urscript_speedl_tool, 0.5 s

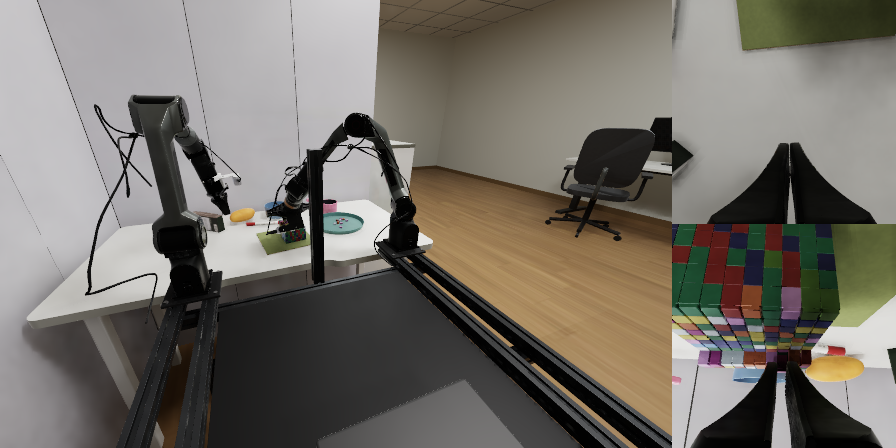R -192 357 894, -34 70 63, -88 1 -48, 6. L -391 308 841, 24 97 9, 42 -2 -91, 0. Camera 442, 0 39 92, 100 0 0

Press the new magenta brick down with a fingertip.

speedl(in_tool([0.000, 0.000, 0.000, 0.00, 0.00, 0.00]), a=5) # right
rq_move(201) # right
speedl(in_tool([0.000, 0.000, 0.000, 0.00, 0.00, 0.00]), a=5) # left
rq_move(255) # left
